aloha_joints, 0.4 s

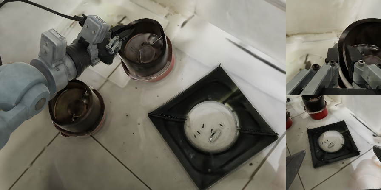R joints -126 54 45 123 20 -8 -21, 246 -244 255, 65 41 -64, 54 -84 0, 101. L joints 61 -71 -3 -74 -14 9 7, 531 79 108, 75 -41 -53, -47 -88 0, 11. Camera 182 -157 861, 25 21 -94, 22 -96 -16
[1.068, -1.244, -0.053, -1.297, -0.245, 0.162, 0.124, 0.11, -2.198, 0.938, 0.783, 2.147, 0.342, -0.145, -0.358, 1.00]

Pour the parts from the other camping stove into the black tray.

[1.102, -1.204, -0.077, -1.453, -0.267, 0.274, 0.111, 0.00, -2.198, 0.938, 0.783, 2.147, 0.342, -0.145, -0.358, 1.00]
